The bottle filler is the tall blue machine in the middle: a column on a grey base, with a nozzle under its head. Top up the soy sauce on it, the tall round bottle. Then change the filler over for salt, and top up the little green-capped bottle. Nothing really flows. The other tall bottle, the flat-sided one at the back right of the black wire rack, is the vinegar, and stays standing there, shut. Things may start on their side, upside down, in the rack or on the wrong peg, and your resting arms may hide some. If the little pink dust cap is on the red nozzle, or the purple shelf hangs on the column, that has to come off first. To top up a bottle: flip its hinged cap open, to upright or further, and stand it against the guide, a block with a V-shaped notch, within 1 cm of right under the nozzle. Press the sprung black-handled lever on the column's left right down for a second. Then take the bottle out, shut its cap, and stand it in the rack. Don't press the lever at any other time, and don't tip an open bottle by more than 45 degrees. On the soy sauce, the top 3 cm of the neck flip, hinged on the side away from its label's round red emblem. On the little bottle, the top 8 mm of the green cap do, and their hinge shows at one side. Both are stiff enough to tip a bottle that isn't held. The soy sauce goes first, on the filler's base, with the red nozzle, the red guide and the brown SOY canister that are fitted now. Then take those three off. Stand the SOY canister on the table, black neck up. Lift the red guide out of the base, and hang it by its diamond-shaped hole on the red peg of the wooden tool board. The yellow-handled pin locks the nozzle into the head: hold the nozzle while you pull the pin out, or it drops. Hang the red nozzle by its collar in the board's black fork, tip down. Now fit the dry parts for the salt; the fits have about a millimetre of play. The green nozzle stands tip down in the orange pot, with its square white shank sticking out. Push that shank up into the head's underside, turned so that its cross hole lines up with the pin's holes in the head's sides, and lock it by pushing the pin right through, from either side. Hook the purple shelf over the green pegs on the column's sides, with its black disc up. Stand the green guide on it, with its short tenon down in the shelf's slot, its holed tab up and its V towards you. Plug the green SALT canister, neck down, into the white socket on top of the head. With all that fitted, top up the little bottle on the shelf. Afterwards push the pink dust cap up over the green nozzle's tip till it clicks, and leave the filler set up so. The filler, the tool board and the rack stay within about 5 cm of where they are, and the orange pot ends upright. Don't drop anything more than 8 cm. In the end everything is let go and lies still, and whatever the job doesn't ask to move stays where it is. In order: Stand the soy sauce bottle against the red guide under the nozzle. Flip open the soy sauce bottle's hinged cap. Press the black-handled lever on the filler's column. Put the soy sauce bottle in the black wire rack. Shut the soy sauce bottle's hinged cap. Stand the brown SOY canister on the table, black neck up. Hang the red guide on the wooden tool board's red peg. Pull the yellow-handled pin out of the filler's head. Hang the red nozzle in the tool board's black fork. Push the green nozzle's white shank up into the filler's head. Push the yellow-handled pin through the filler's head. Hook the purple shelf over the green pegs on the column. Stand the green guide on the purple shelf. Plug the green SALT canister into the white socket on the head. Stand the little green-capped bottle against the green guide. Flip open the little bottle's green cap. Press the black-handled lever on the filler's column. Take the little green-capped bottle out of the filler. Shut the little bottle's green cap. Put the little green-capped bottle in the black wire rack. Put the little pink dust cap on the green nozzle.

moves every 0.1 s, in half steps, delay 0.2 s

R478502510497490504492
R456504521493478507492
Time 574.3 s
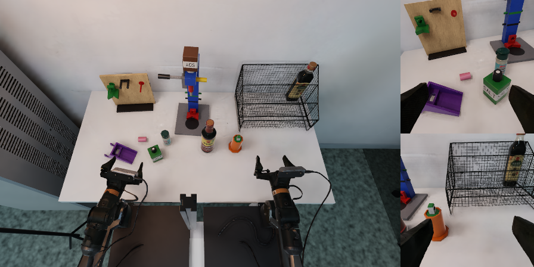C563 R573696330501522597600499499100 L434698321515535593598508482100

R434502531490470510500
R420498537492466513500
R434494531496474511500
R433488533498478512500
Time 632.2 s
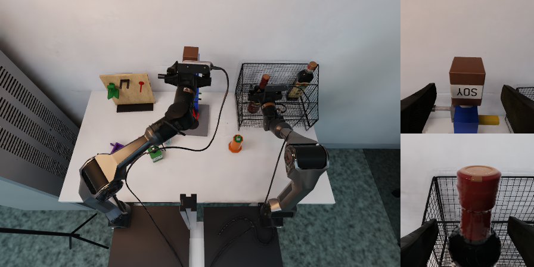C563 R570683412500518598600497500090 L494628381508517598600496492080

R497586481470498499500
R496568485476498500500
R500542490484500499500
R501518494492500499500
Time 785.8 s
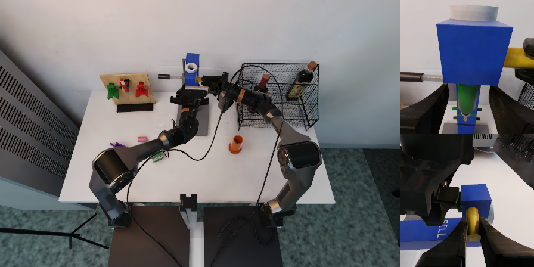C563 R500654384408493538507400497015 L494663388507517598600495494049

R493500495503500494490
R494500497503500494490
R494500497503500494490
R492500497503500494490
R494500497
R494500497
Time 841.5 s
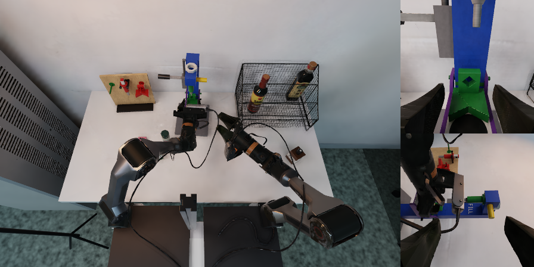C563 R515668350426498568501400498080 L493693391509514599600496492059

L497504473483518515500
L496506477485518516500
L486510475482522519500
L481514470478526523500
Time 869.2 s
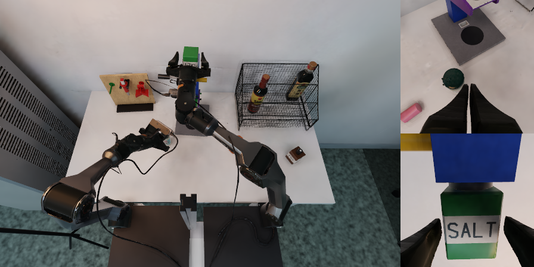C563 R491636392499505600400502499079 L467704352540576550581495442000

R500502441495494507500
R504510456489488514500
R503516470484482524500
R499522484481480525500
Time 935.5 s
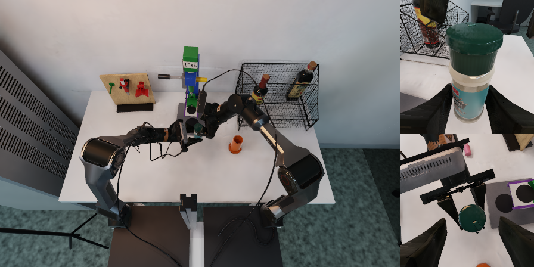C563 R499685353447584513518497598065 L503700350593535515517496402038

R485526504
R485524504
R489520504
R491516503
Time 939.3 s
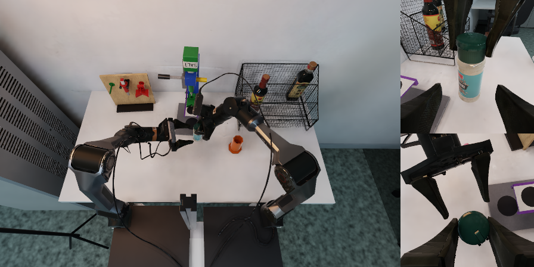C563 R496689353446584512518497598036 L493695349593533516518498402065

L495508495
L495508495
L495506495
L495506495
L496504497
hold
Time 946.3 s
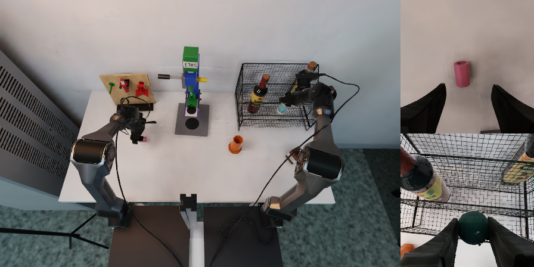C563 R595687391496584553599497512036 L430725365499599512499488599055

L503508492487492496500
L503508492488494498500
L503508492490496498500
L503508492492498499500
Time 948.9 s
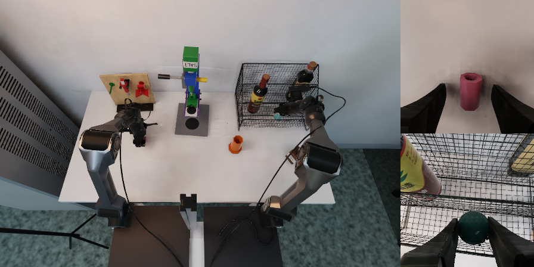C563 R597706391497584554599497511036 L430737363500600502492498600055

R497524504
R497522504
R498518502 L502500500500500500460
R498514502 L502500500500500500460
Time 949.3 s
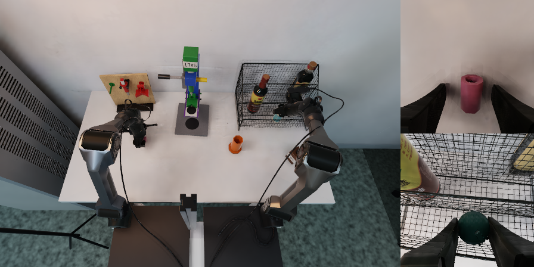C563 R597708392497584554599497512036 L429738363499600502493498600055

R498510502 L500500500500500500470
R498510502 L500500500500500500487
R498510502 L500500500500500500487
R498508502 L500500500500500500487
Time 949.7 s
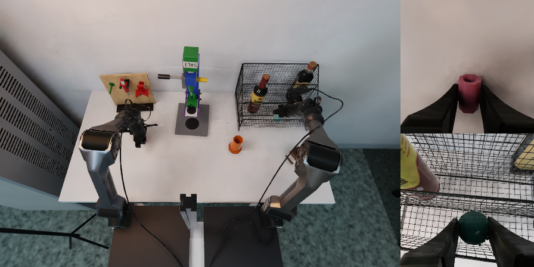C563 R597709392496584554599497512036 L430738363499600502493498600024

R498506502
hold
hold
hold
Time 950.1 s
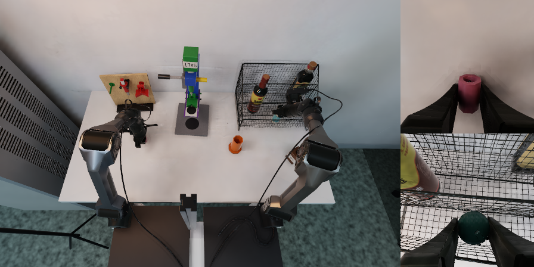C563 R596710392496584554599498512036 L430738363499600502493498600024

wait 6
R500500500500500500530 L500478500
R500500500500500500530 L500456500
R500500500500500500521 L502448502508506499490
L503442507514512498490
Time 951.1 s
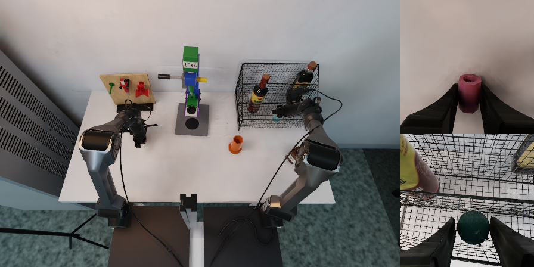C563 R596710392496584554599498511061 L430737363499600502493498600024

R501472484 L508452510522522500490
R504446468 L510462510526528501490
R504448468 L510474510522522500490
R502444456 L510476514520518499490
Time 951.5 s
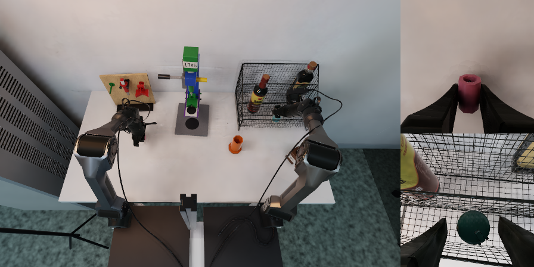C563 R596708391496584554599498512064 L431730363500600509501491600024

R497442445 L512476514520516499490
R497450447 L512478512518514499490
R494452442 L512480512516514499490
R491454435 L512480514516512499490
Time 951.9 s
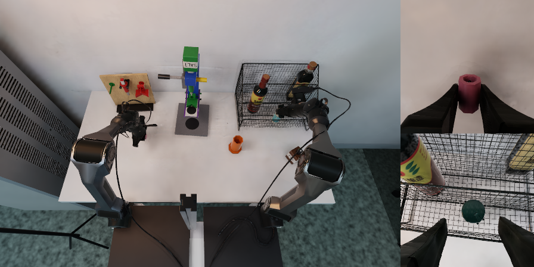C563 R596698384496583555599497512064 L432728365501598519511481598024

R491458435494500501500 L517474517523516498490
R492462442 L525470521527522499490
R494472454 L534464526535528500490
R496480463 L542460530539532499490
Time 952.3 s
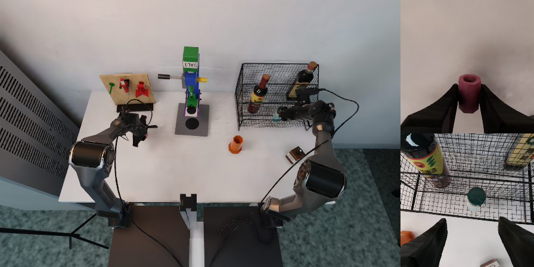C563 R595691377496584555599497513064 L434727366503596527518473595024

R499490473 L545456532543532499490
R499494482 L547454535544534502490
R500498486 L549452535546532502490
R500498488 L551452535546532504490
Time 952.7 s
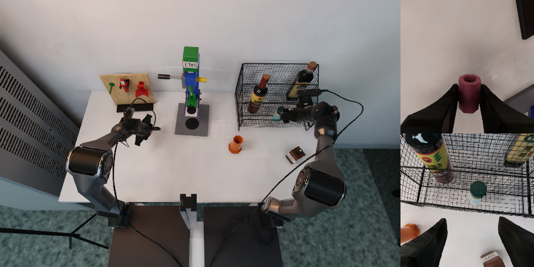C563 R594689374495584554599497513064 L441722370509590543535456583024

R500498488 L551450535546532506490
R500498488 L551448535547530508490
R502498490 L551446533547530510490
R501498494 L553444534547528510490
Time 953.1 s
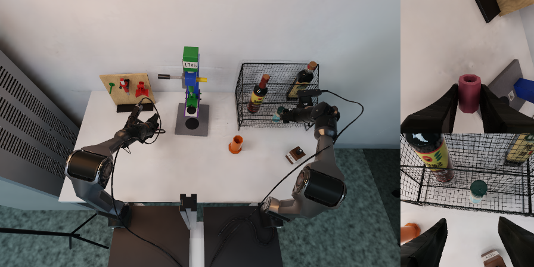C563 R594689373495584554599497512064 L451717375517577561552440561024

L555444532548528514490
L555442532548526516490
L551444531548524518490
L552448529546524518490
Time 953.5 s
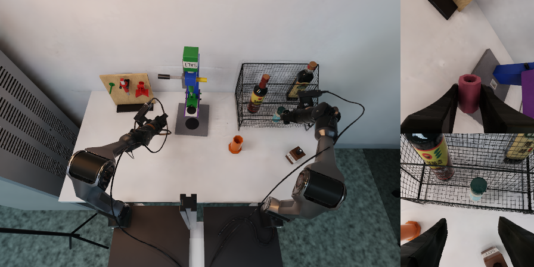C563 R595689372496585553599498512064 L460711378523564573564434538024

L550452527545522522490
L552454525545520522490
L553454523544518526490
L550452525544516526490
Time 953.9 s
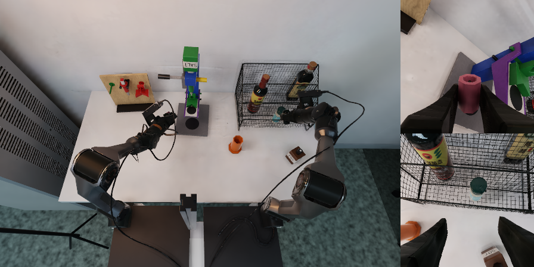C563 R595689372496585553599498512064 L470704381528549583575435512024

L550448525544516526490
L550442527546514526490
L550440525546512526490
L550438525546510528490
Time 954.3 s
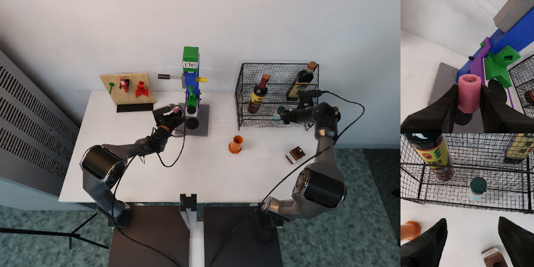C563 R595689372496585553599498512064 L479699383532535588585448490024

L547438522546508528490
L539442519542506526490
L526452517533502518490
L520456514530500515490
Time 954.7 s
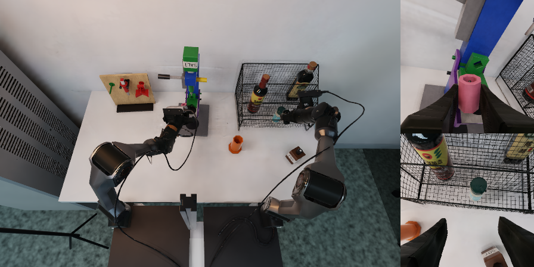C563 R595689372496585553599498512064 L489692384535519592591468472024

L516458513528500515490
L514458513526498515490
L508464510519498509490
L505466509519498507490
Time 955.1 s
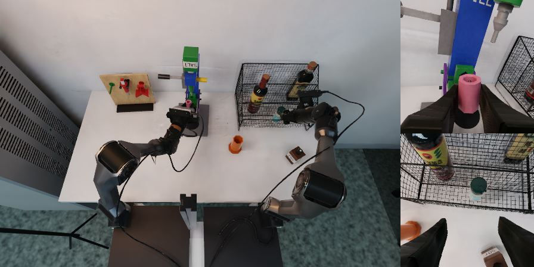C563 R595689372496585553599498512064 L492689385536512593592481467024

L505468509519498507490
L505466509519496507490
L505466507519496507490
L503466507519496507490
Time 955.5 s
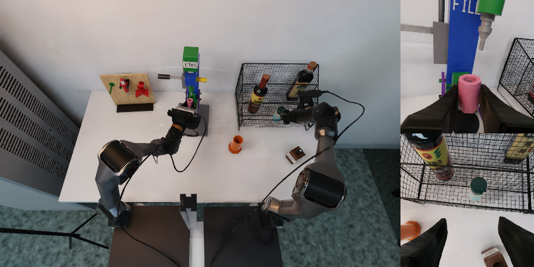C563 R595689372496585553599498512064 L493687385535508593593487466024

L499470508515496505490
L497472508513496504490
L497474508510496502490
L497476508508496499490
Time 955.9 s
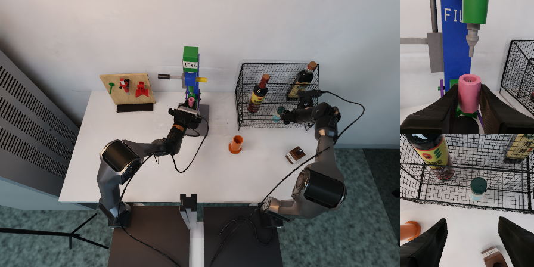C563 R595689372496585553599498512064 L494685385535504594594495465024

L497480506507496497490
L497480506507498497490
L499480506507498497490
L497480506505498497490
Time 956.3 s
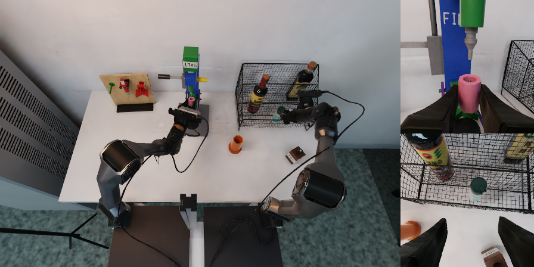C563 R595689372496585553599498512064 L494685385535503594594496465024

L497484506505496497490
L497490504
L497492504
hold
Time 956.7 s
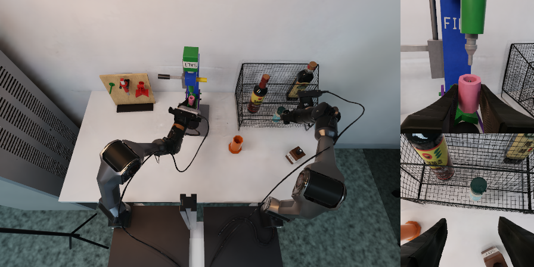C563 R595689372496585553599498512064 L494683386534500594594495466024

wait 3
L500496500
L500490500
L500486500498500500490
L500484498
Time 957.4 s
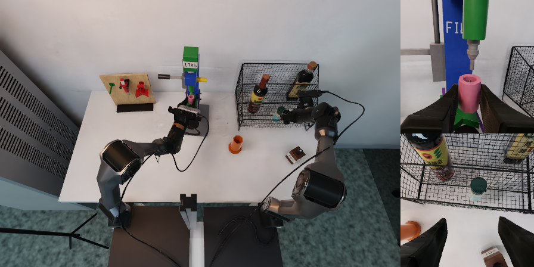C563 R595689372496585553599498512064 L494682386533500594594495467024

L500482498
L500480498
L500480498
L501478496
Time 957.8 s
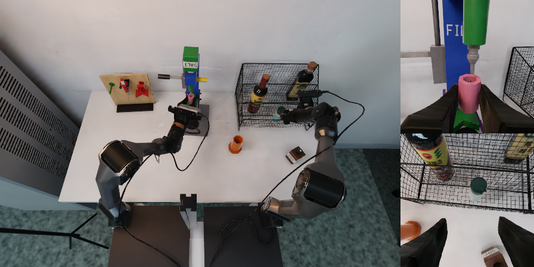C563 R595689372496585553599498512064 L494681386533501594594495467024

L499476496
L501474496
L500474498
L500476498
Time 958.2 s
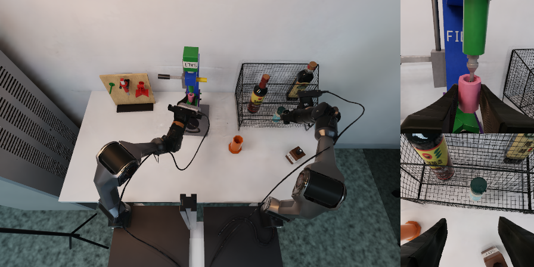C563 R595689372496585553599498512064 L494679386533501594594495467024

L501476496
L499476496
L500478498
L500476498
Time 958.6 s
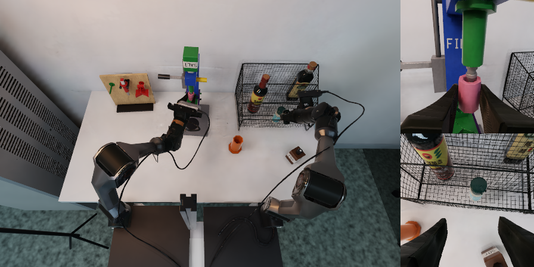C563 R595689372496585553599498512064 L494676386533501594594495467024

L500476498
L499476496
L499482496
L498484498
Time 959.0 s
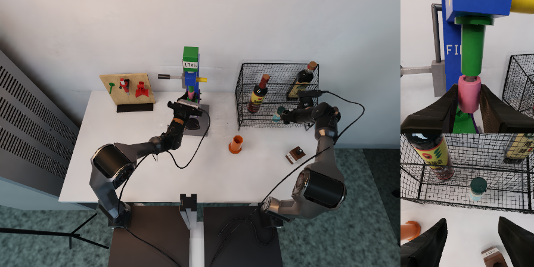C563 R595689372496585553599498512064 L494674386533501594594495467024

L498484498
L498484498
L498484498
L498484498
L498484498
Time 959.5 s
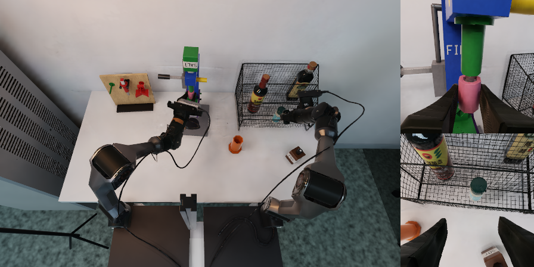C563 R595689372496585553599498512064 L494674386533502594594495467024

L500486498
L500488500
hold
hold
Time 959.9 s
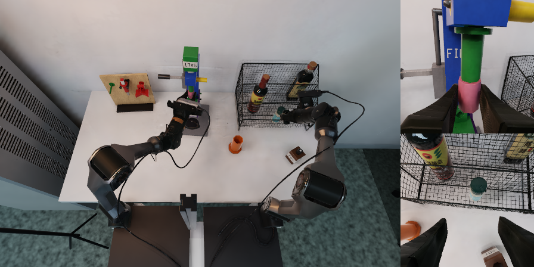C563 R595689372496585553599498512064 L494672386533501594594494467024

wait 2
L500498500
L500496500
L500494500
L500492500
L500492500
L500492500
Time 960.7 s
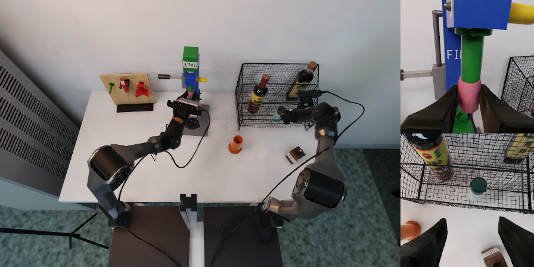C563 R595689372496585553599498512064 L494672386533501594594495467024

L500492498
L500492498
L500492498
L500492500
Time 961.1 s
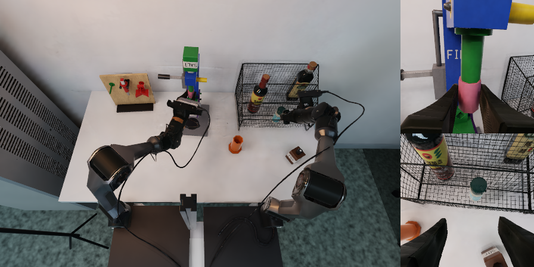C563 R595689372496585553599498512064 L494672386533502594594495467024

L500492500
L500492500
L500494500
L500494500
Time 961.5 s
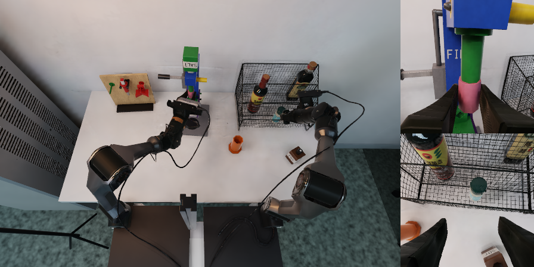C563 R595689372496585553599498512064 L494672386533502594594495467024

L500494500
L500494500
L500494500
L500494500
L500496500
L500496500
L500496500
L498496500
L500496500
L500496500
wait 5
L500498500500500500530
L500498500500500500530
L500504500498502500521
L502536500491502505500
L504548501488502508500
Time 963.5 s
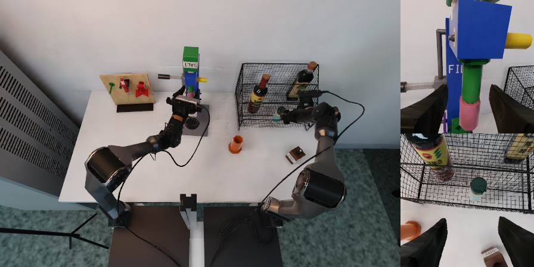C563 R595689372496585553599498512064 L494664386532495594594493467052

L504544499489502506500
L504540501489502506500
L502530500491502505500
L502516500
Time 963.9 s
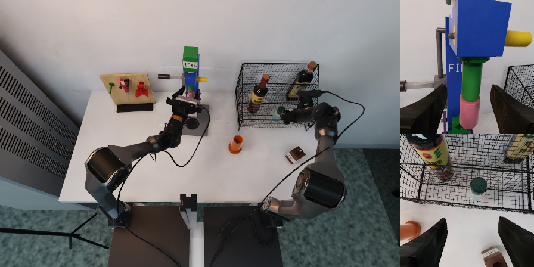C563 R595689372496585553599498512064 L494669386533499594594494467052

L493506472
L483502444
L466494427
L458478428505498495500
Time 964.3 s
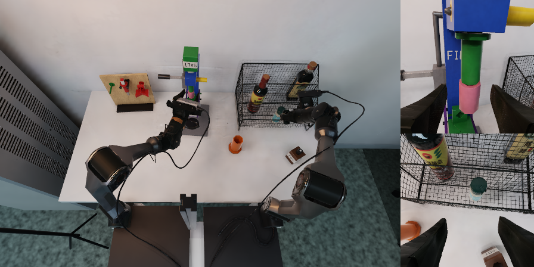C563 R595689372496585553599498512064 L494673382535504594594496466052

L460472448507496495500
L462472461507496495500
L465474466507498495500
L465476468507498495500
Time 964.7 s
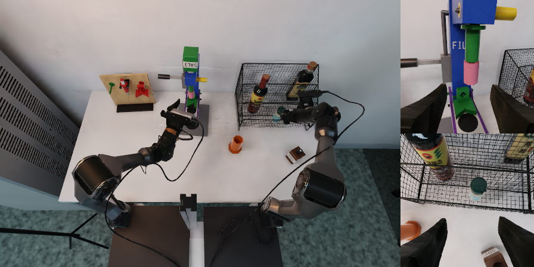C563 R595689372496585553599498512064 L488673372535504594594496465052

L472478477505498495500
L477478482505498495500
L480476484505498495500
L480478484505498497500
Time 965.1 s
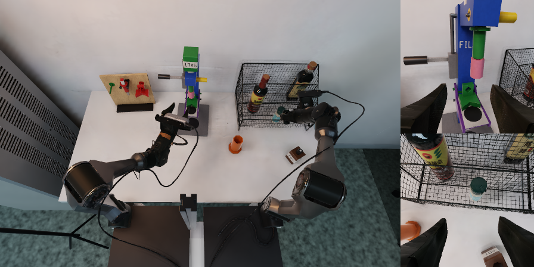C563 R595689372496585553599498512064 L484672368534504594594495466052

L482480485505498497500
L486482489505498497500
L486484489
L484482489505498497500
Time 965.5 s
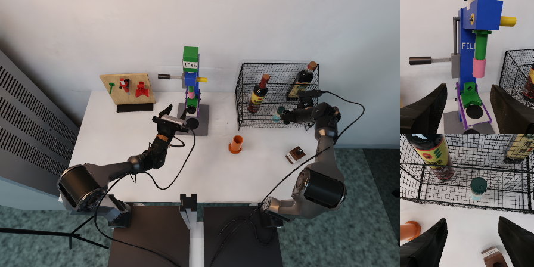C563 R595689372496585553599498512064 L482671366535504594594495466052

L484482489505498497500
L487482492505498497500
L492482497505498497500
L494482499505498497500
